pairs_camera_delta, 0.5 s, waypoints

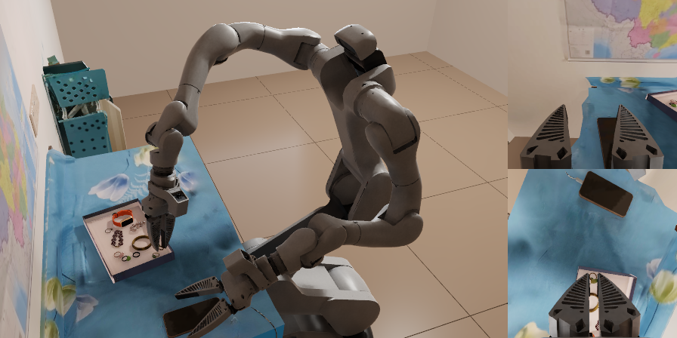R -271 219 1433, -12 89 44, -72 23 -66, 19. L -164 353 1192, -87 48 -4, -33 -53 78, 119. Base. Camera 1060, 0 -83 -56

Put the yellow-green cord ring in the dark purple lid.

R: position x=-28 y=+6 z=-3 rotation rx=-2.8 ry=+2.9 rz=+4.6 grip=-4 | L: position x=+0 y=+0 z=+0 rotation rx=+0.0 ry=+0.0 rz=-0.2 | base forward=+0 left=+0 turn_left=+0.0
